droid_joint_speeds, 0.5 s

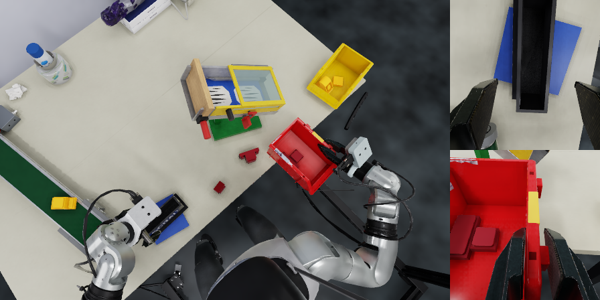R joints 40 -31 -63 -13 44 23 59, 145 -367 118, 94 14 -31, 13 -99 -3, 16. L joints -70 66 -49 -24 -18 63 -75, 256 115 102, 3 -34 -94, -99 -11 1, 65. Camera 136 -33 823, 21 -16 -96, -60 -80 0

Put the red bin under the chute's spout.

[-0.37, -0.17, 0.17, 0.45, -0.18, -0.03, -0.26, 1.00, -0.01, 0.00, -0.01, 0.00, -0.01, 0.00, 0.01, 0.22]
